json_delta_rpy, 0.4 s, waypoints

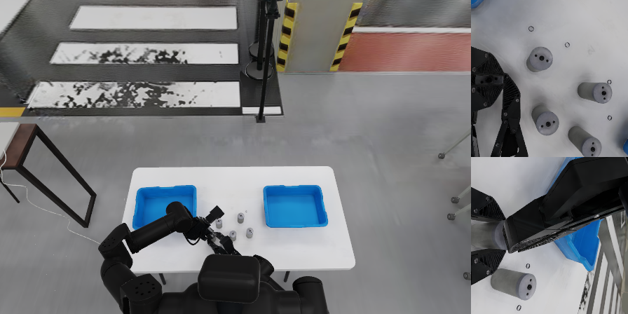R 388 88 40, 67 57 -47, 65 -76 0, 35. L 394 87 82, 23 -26 -94, -76 -65 -1, 11. Camera -91 -1 1458, 56 -2 -83, -1 -100 1

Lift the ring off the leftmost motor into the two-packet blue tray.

{"right": {"position": {"x": -1.1, "y": 1.1, "z": 0.0}, "rotation": {"roll": -0.1, "pitch": 0.2, "yaw": -0.1}, "grip": 0.26}, "left": {"position": {"x": 10.5, "y": 13.6, "z": 28.9}, "rotation": {"roll": -0.1, "pitch": 0.2, "yaw": 0.0}, "grip": 0.04}}
